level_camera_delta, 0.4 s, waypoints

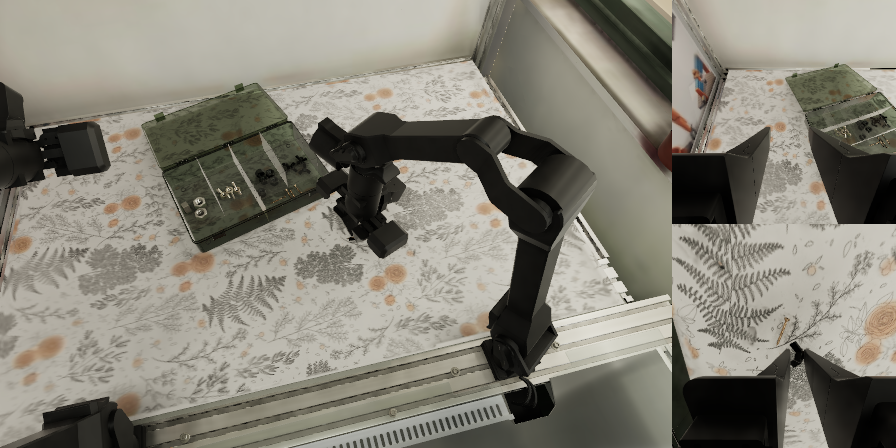R 34 677 407, -7 100 -5, 61 0 -79, 10. L -392 434 392, -16 67 73, 98 1 21, 35. Camera 716, 0 84 54, 100 0 0

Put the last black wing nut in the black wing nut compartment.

R487466520506482500490 L500500500500500500499
